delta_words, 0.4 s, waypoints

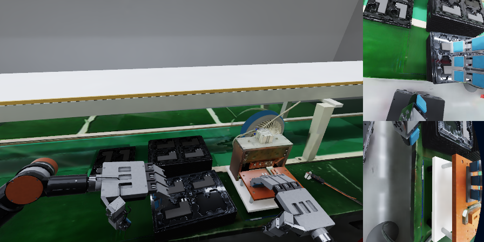R 306 595 367, -12 98 19, -39 13 -91, 130, tips -103 -39 148, -156 -190 134, -129 -211 130, -99 -227 129. L -134 507 320, -21 97 14, 67 4 74, 77, tips -103 55 141, -120 147 144, -92 163 142, -60 173 139. Base. Camera 700, 0 50 87, 100 0 0

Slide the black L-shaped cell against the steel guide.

R right 2 away 12 tipaway 0 close 1t500500500i500501500r500500500 L right 0 close 1t500499500m500500500r500500500 B500500500
